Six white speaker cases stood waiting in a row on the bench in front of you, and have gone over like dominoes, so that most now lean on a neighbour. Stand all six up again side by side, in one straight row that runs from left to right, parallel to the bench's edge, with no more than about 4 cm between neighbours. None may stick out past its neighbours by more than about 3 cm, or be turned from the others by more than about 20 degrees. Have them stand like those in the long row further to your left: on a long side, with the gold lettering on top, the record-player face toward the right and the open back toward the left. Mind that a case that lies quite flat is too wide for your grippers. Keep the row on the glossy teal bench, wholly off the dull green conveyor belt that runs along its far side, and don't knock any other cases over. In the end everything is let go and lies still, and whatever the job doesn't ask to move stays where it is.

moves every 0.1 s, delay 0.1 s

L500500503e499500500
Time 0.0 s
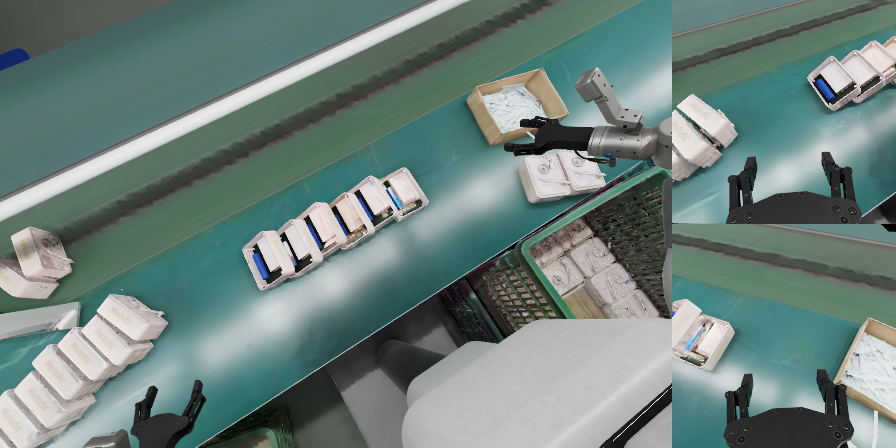C573 R606654353436561547561503580072e654629244 L435653224492558581599497512072e513625138

L502498511502502501500e497501501
L504496524506504501500e493502502
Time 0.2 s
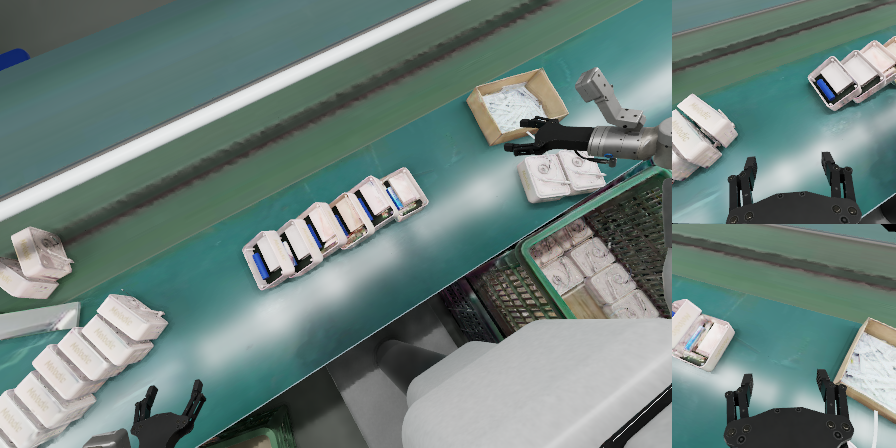C573 R606654353436561547561503580072e654629244 L435653225492558581599497512072e512625138

L507493536508505502500e489504504
L510492544510506502500e486505505
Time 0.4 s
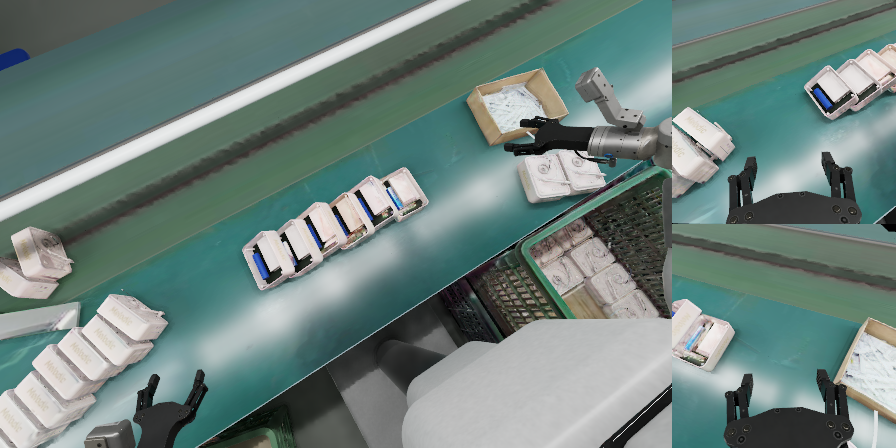C573 R606654353436561547561503580072e654629244 L436652231494553584600498509072e511625138

L515488553513508502500e482505506
L518486558514508501500e478505507
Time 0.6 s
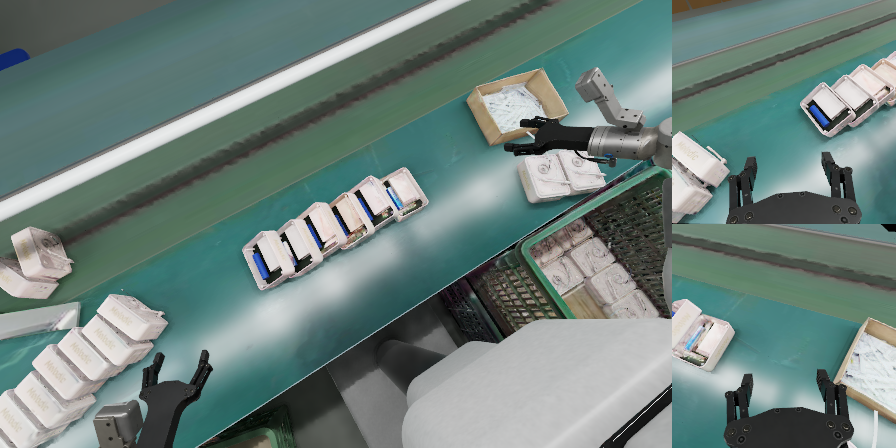C573 R606654353436561547561503580072e654629244 L439649243498544590600499503072e507626140

L523483561515508499500e476505508
L528480562516507498500e475504509
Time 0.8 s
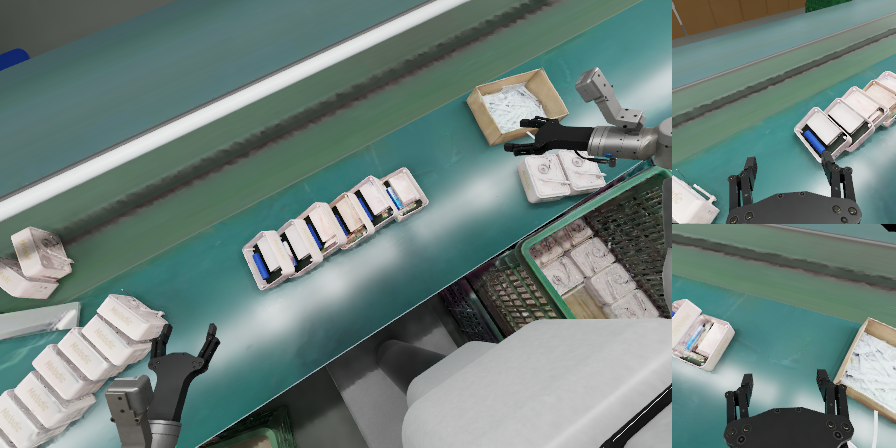C573 R606654353436561547561503580072e654629244 L442646253501536593600499499072e504627141

L531479561516506496500e474503510
L534480557516506494500e473502511
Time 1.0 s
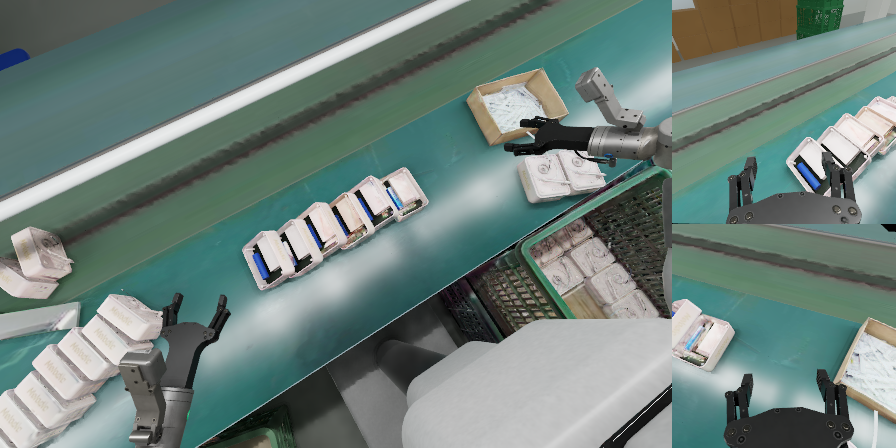C573 R606654353436561547561503580072e654629244 L449640269507521597600497494072e497628143

L534482552515504492500e472500511
L534486547512502489500e472499511
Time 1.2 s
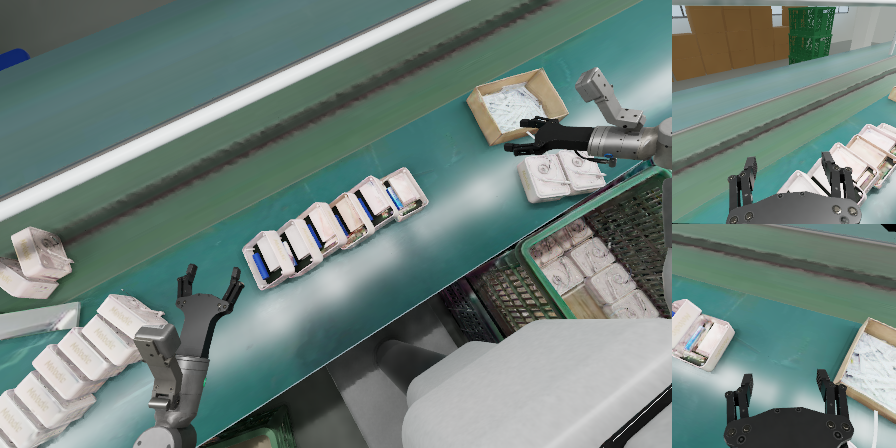C573 R606654353436561547561503580072e654629244 L455636280510509599599492491072e491628145

L533492540509501487500e472497512
L531499534507499485500e473496512
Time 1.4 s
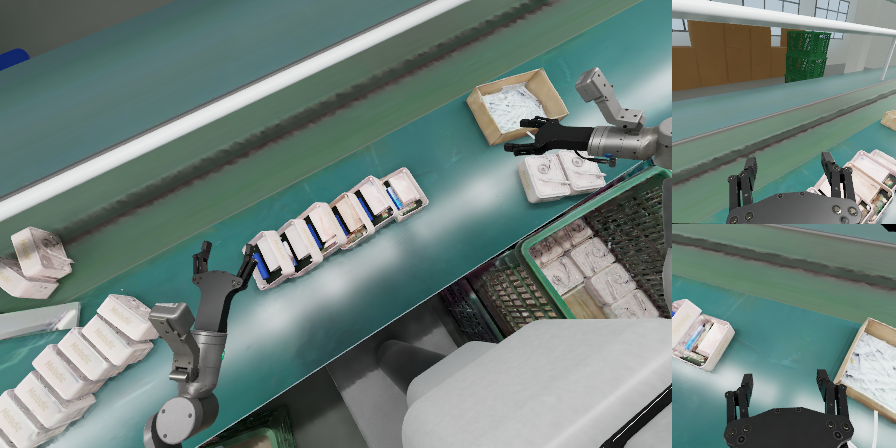C573 R606654353436561547561503580072e654629244 L461633288510501600598483490072e486627147

L526509527503497484500e473494511
L522518521499496484500e474492511
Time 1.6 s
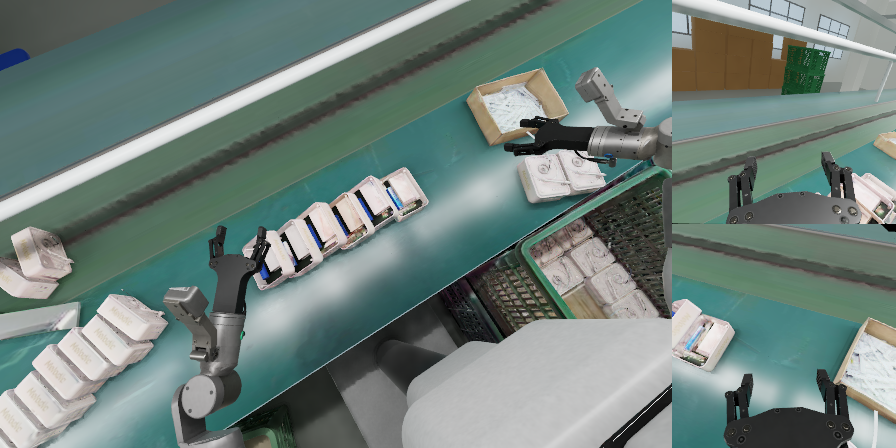C573 R606654353436561547561503580072e654629244 L466634294506496600596471493072e480626150

L518527514496495485500e475491511
L514535508494494486500e477490510
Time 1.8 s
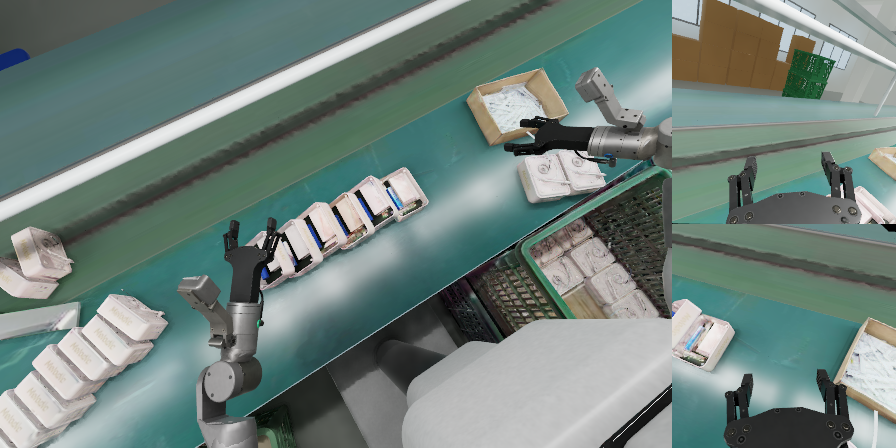C573 R606654353436561547561503580072e654629244 L469639297501498600592460498072e475624152

L509542501491492486500e479490509
L505546494488492487500e481489507
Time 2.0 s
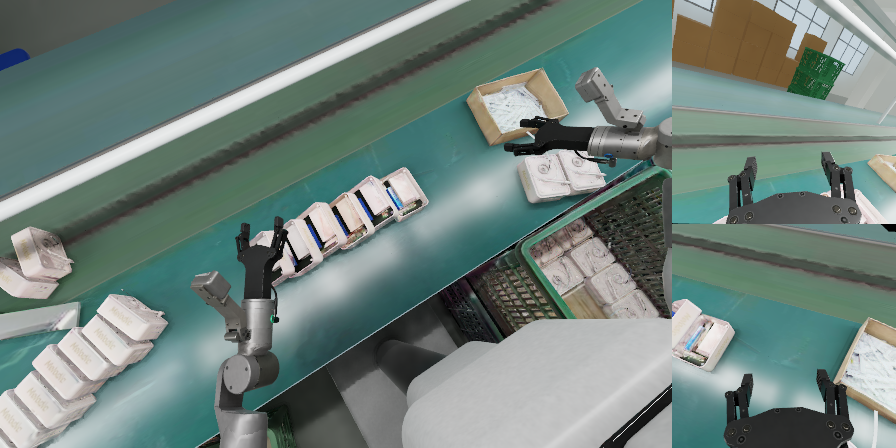C573 R606654353436561547561503580072e654629244 L470648297495504600587451507072e471622153

L503548488487492489500e483489506
L500547484487491492500e485490506
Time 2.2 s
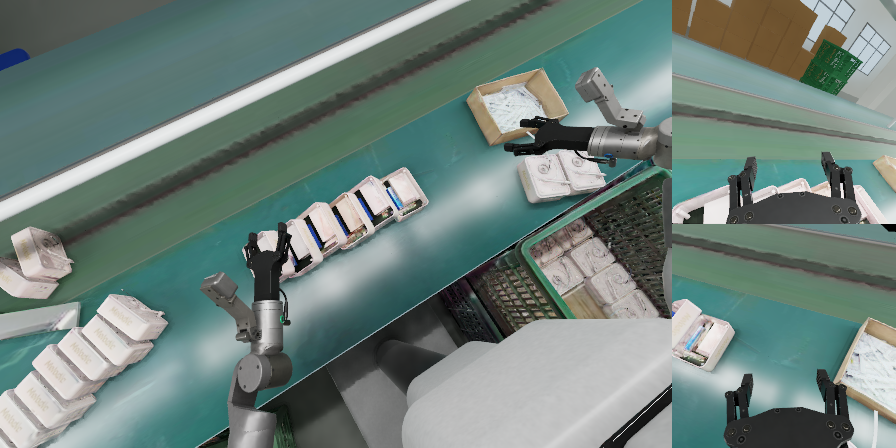C573 R606654353436561547561503580072e654629244 L470657295489514598581444517072e467620155

L499544482488492493500e487491505
L498539481489493494500e489492504
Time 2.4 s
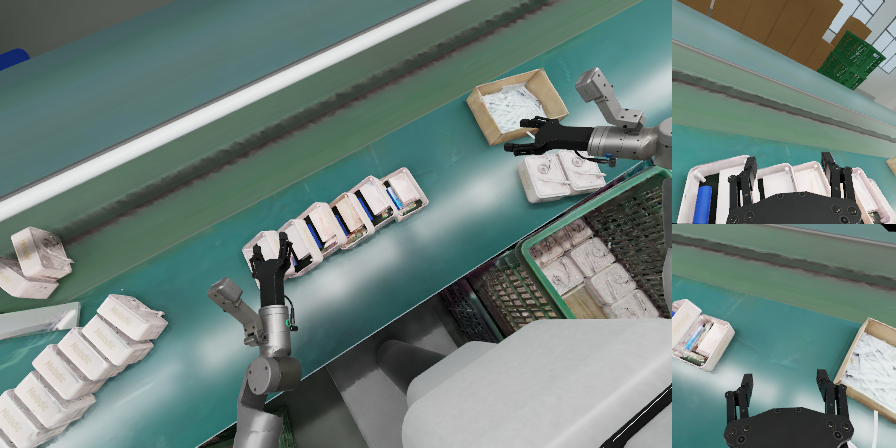C573 R606654353436561547561503580072e654629244 L470667291484524596577442527072e465618155

L496532482490494496500e491493503
L497523486493496498500e494494502
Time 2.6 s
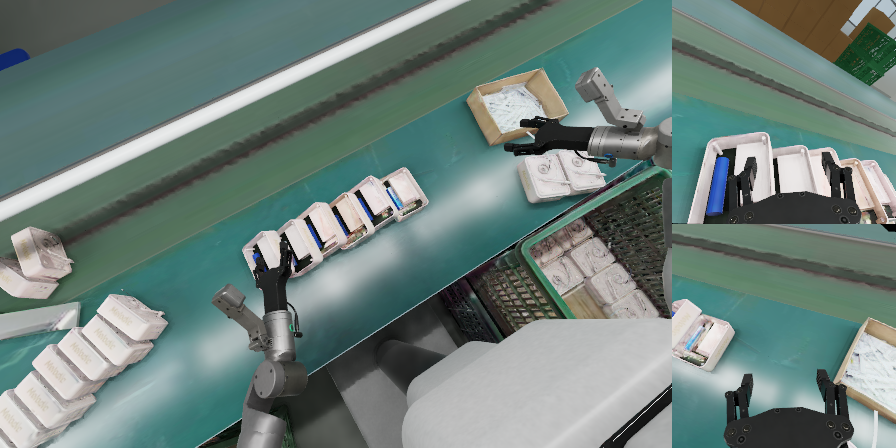C573 R606654353436561547561503580072e654629244 L469674287480532593573442535072e463616156

L498513492496498499500e496497501
L499505496e499499501
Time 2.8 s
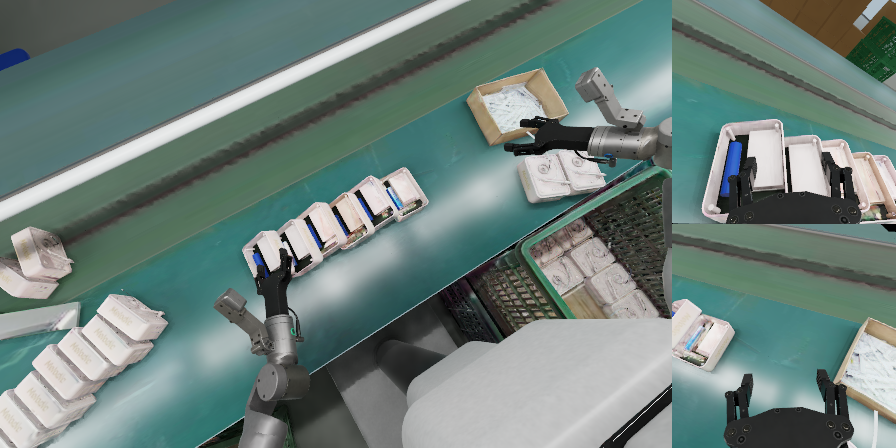C573 R606654353436561547561503580072e654629244 L469677285479535591572442538072e462616156

hold
hold
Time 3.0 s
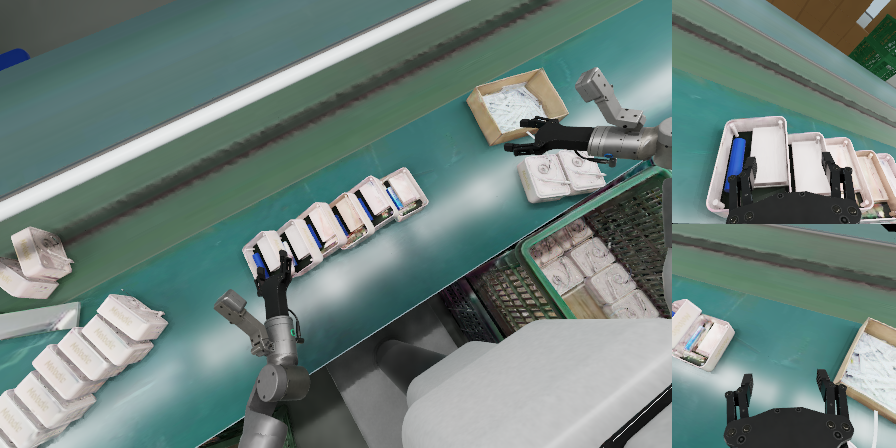C573 R606654353436561547561503580072e654629244 L468677285479535591572442539072e462615156

hold
hold
L502504502500500500484
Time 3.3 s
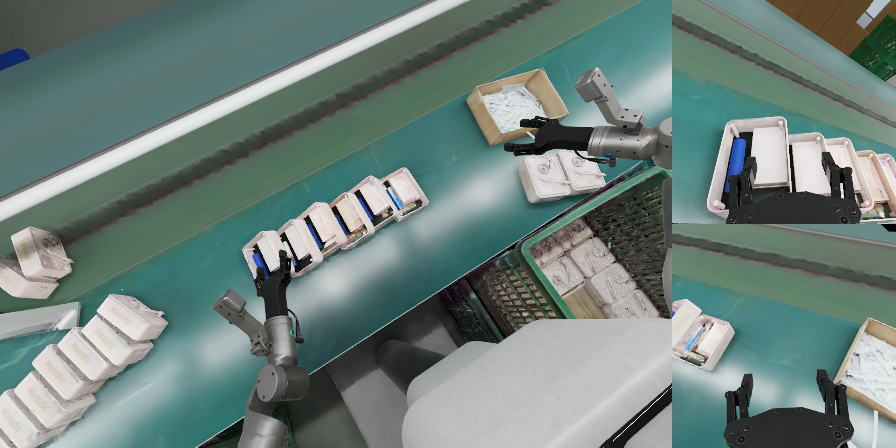C573 R606654353436561547561503580072e654629244 L468677285479535591572442539072e462616156

L503507505500500500484
L504510506500500500474
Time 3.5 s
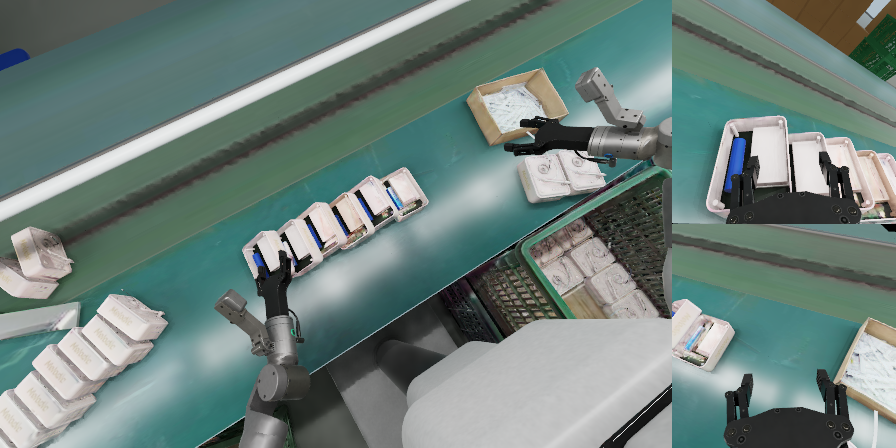C573 R606654353436561547561503580072e654629244 L469678286479535591572442539058e463617157

L505510506500500500482
L505509505500500500474
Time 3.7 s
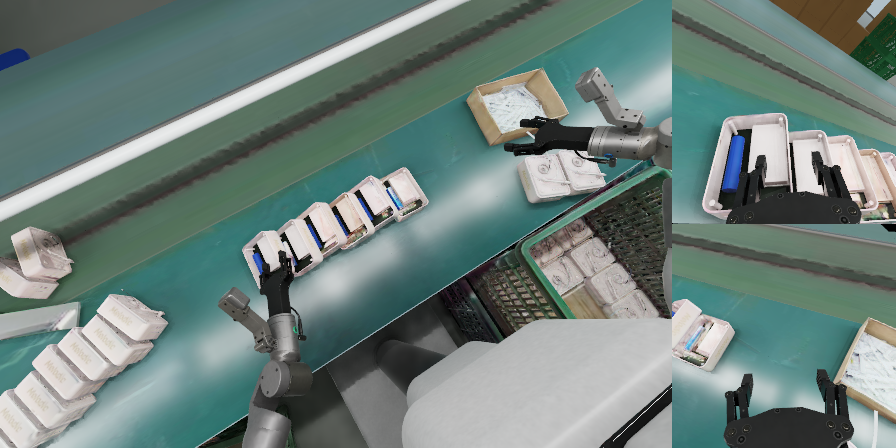C573 R606654353436561547561503580072e654629244 L469680287479535591572442539047e464618158

L503507504500501500482
L502504503500501500475
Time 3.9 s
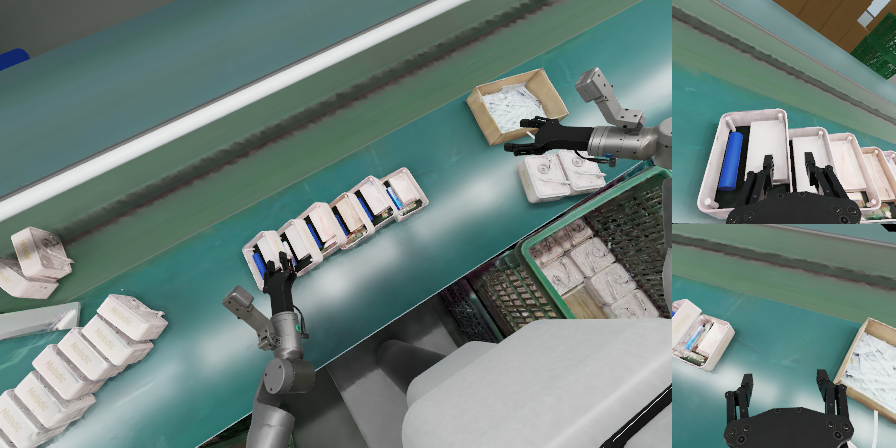C573 R606654353436561547561503580072e654629244 L470682287479535591572442539031e465620158

L501502502501500500483
L501501502501500500481
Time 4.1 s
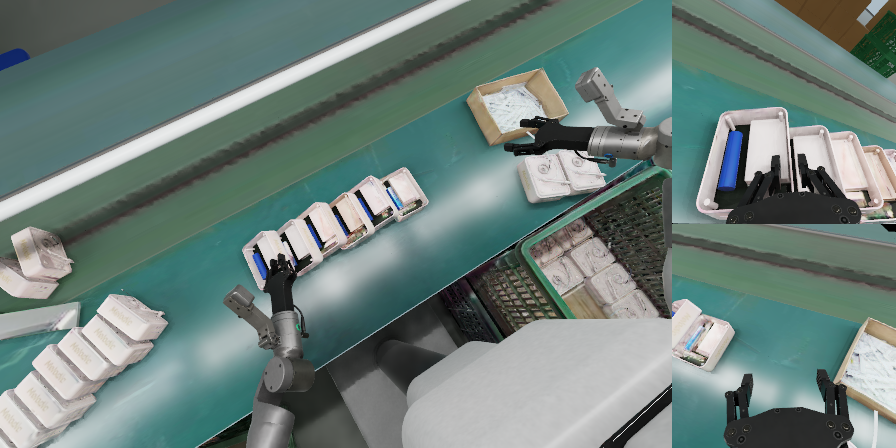C573 R606654353436561547561503580072e654629244 L471682288479535591572442538011e465621159

L500500501500500500489
hold
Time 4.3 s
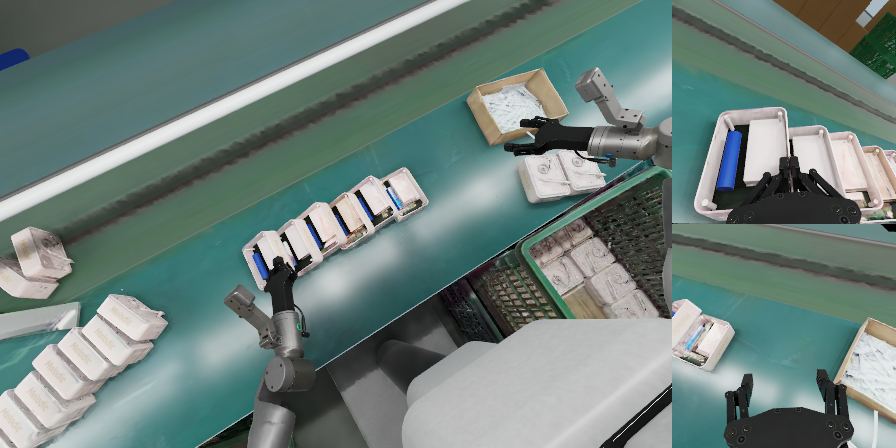C573 R606654353436561547561503580072e654629244 L471682288479535592572442538002e465621159

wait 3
L499499500501500499499
L498498499501500497499
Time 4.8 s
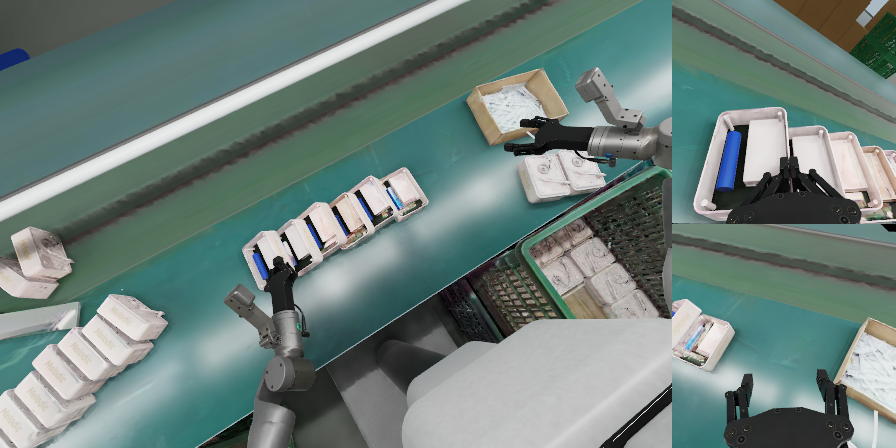C573 R606654353436561547561503580072e654629244 L471682288480535592572442538002e465621159

L493496496503500494499
L490495494505500491499
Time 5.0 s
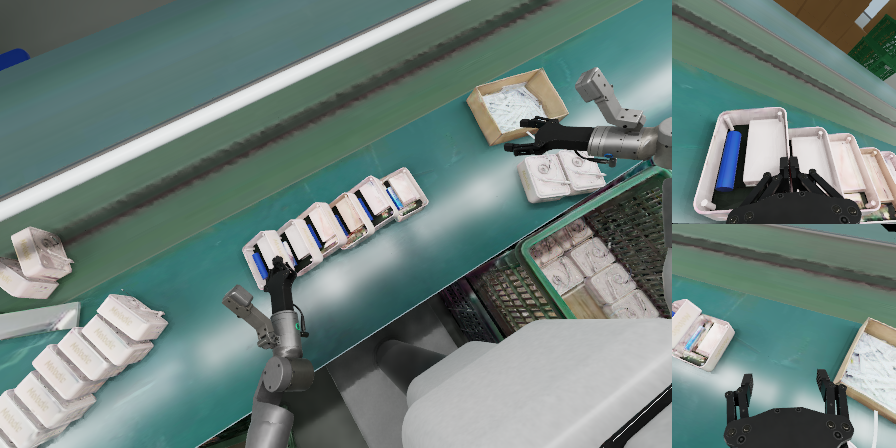C573 R606654353436561547561503580072e654629244 L470682288482534592569437537002e464620158

L485495492507499488499
L482494492509498485499
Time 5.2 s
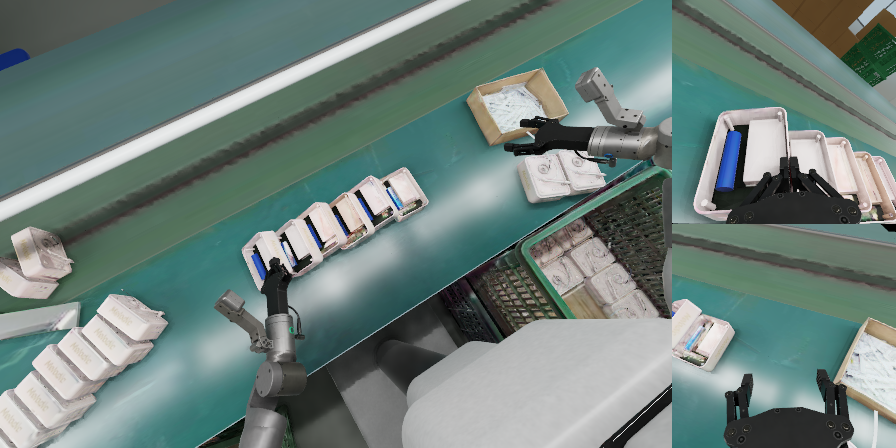C573 R606654353436561547561503580072e654629244 L468680286484531594562429533002e464618157

L480495491509498484499
L481497490509498483499
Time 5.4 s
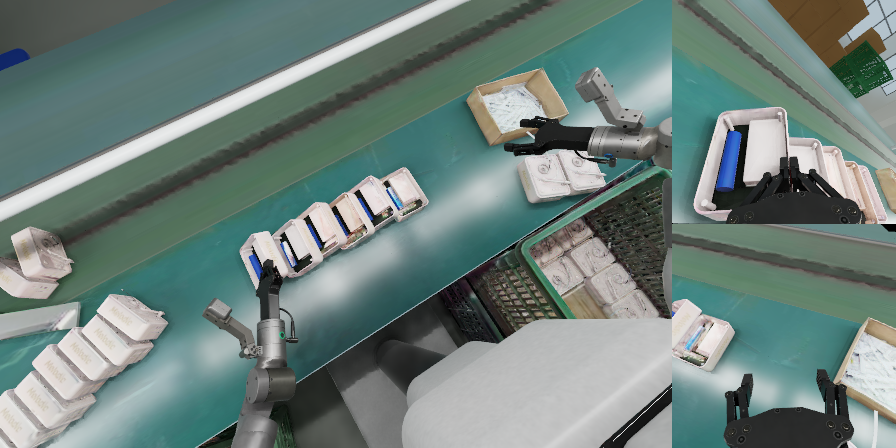C573 R606654353436561547561503580072e654629244 L465679285486527595555422530002e464617155

L480498490509497483499
L480499490510497483499
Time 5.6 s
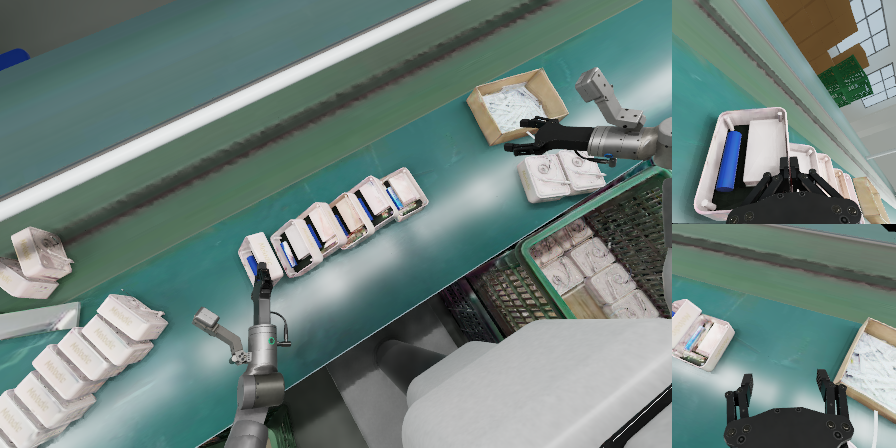C573 R606654353436561547561503580072e654629244 L461678283488521597541412524002e464616154

L480501490510498484499
L480503489510498484499
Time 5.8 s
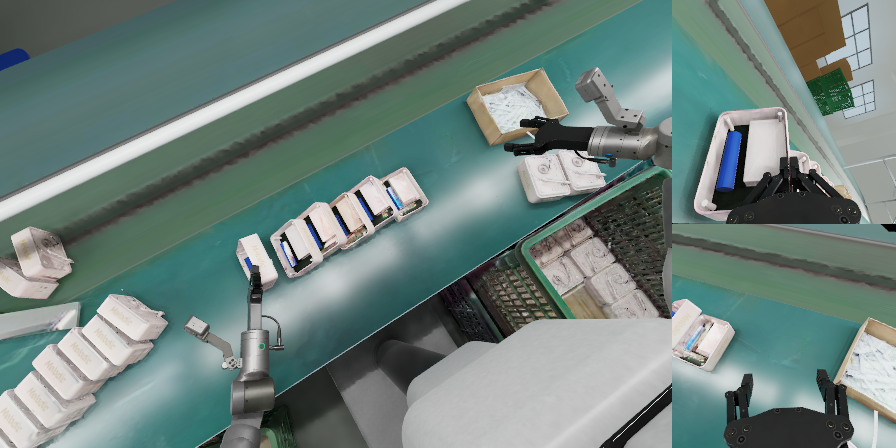C573 R606654353436561547561503580072e654629244 L458678282489516598532407519002e465617153

L483503491509498485499
L486504492508498487499
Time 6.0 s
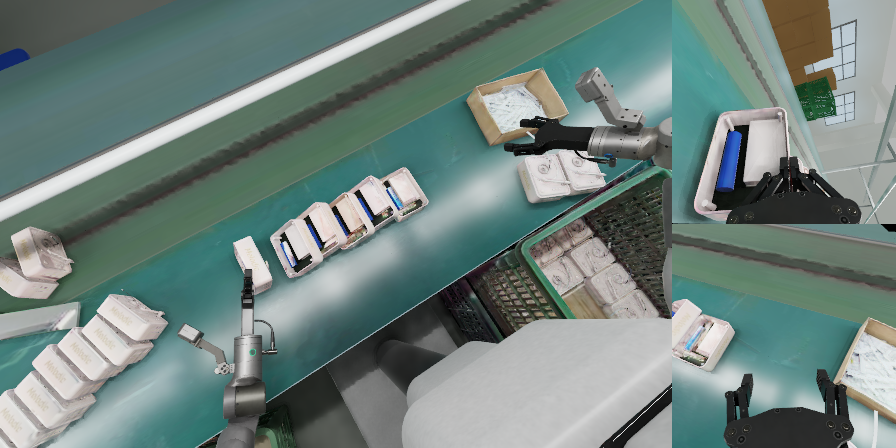C573 R606654353436561547561503580072e654629244 L454679279490509599517402511002e467619154

L490503495506499490499
L493502497505500492499
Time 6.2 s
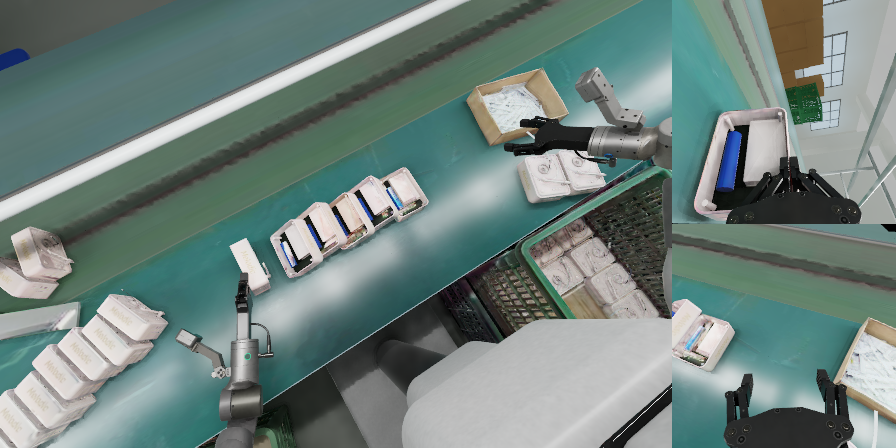C573 R606654353436561547561503580072e654629244 L452679278490505599509401506002e468620154

L496501498503500496499
L498500499
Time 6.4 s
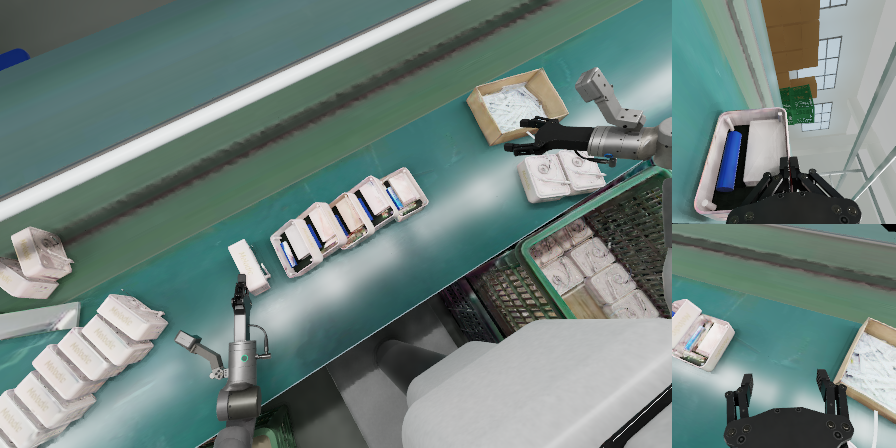C573 R606654353436561547561503580072e654629244 L451680278491503600506400504002e468621155

hold
hold
